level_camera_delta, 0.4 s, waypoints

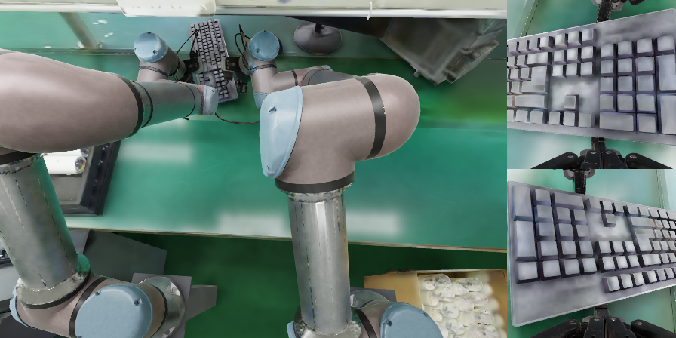R -79 741 689, -31 85 42, -2 -44 90, 0. L -238 744 654, 12 92 36, 23 33 -91, 0. Camera 768, -3 91 40, 100 3 0

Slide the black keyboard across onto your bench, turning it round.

R503496476501490501499 L516496466501492499500
